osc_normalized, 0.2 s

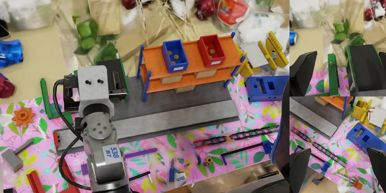R 185 -234 165, 59 35 -72, 52 -85 1, 74. L 359 143 121, 93 -13 -35, -14 -99 -1, 82. Camera 20 194 715, 40 -21 -89, -28 -95 10

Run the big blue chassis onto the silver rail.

[0.046, 0.029, -0.001, -0.098, 0.065, 0.083, -0.57, 0.000, 0.000, 0.000, 0.000, 0.000, 0.000, -1.00]
